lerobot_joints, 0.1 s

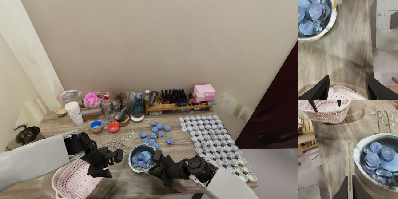R joints -10 -33 42 112 -17 -37 32, 435 60 113, 21 80 -55, 95 -30 -7, 6. L joints 63 71 -90 -114 21 32 50, 439 234 126, -1 -35 -94, -100 0 1, 50. Torso joints -310. Base. Camera 156 58 748, 76 1 -64, 0 -100 -2
{"right_j1.pos": -10.1, "right_j2.pos": -33.2, "right_j3.pos": 42.3, "right_j4.pos": 112.1, "right_j5.pos": -17.1, "right_j6.pos": -37.1, "right_j7.pos": 32.0, "right_grip.pos": 7, "left_j1.pos": 63.1, "left_j2.pos": 71.3, "left_j3.pos": -90.3, "left_j4.pos": -114.3, "left_j5.pos": 21.4, "left_j6.pos": 31.6, "left_j7.pos": 49.8, "left_grip.pos": 56, "t1.pos": -310.0, "forward.pos": 0.0, "left.pos": 0.0, "turn_left.pos": 0.0}

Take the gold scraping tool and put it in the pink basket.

{"right_j1.pos": -15.4, "right_j2.pos": -33.2, "right_j3.pos": 46.4, "right_j4.pos": 109.9, "right_j5.pos": -15.6, "right_j6.pos": -35.6, "right_j7.pos": 38.0, "right_grip.pos": 0, "left_j1.pos": 63.1, "left_j2.pos": 71.3, "left_j3.pos": -90.3, "left_j4.pos": -114.3, "left_j5.pos": 21.4, "left_j6.pos": 31.6, "left_j7.pos": 49.8, "left_grip.pos": 57, "t1.pos": -310.0, "forward.pos": 0.0, "left.pos": 0.0, "turn_left.pos": 0.0}
